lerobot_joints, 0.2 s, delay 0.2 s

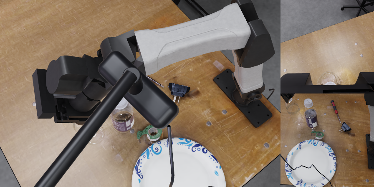R joints -20 111 105 -47 0 0, 444 -166 178, 56 -22 -80, -35 -94 1, 26. Camera 456 94 821, -23 -33 -92, -81 58 0
{"j1.pos": -20.4, "j2.pos": 110.6, "j3.pos": 104.7, "j4.pos": -47.2, "j5.pos": 0.3, "j6.pos": 0.0, "grip.pos": 36}

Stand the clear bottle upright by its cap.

{"j1.pos": -20.4, "j2.pos": 110.7, "j3.pos": 105.7, "j4.pos": -48.5, "j5.pos": 0.5, "j6.pos": -0.1, "grip.pos": 76}
